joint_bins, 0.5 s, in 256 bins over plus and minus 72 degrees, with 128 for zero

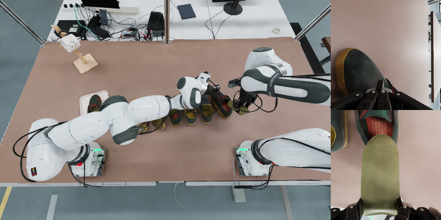R joints 16 -23 5 -156 3 107 0, 228 -433 197, -42 -16 -90, 33 -94 1, 54. L joints -73 73 9 -48 -71 167 -14, 393 -339 114, 17 -79 -58, 1 -59 81, 0. Camera -48 16 931, 35 1 -94, 0 -100 -1

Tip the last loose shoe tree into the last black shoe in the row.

128 128 129 128 128 128 128 43 128 128 127 128 128 128 128 1
